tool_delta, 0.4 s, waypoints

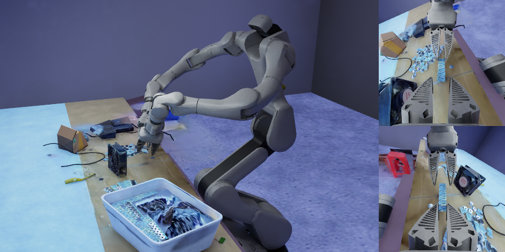R -215 770 1822, -7 64 -76, -97 -23 -11, 25. L -199 752 1724, -26 82 51, 97 24 11, 55. Camera 823, 0 34 94, 100 0 0

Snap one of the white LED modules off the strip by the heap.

R500500500500500500475 L503500501500500500445
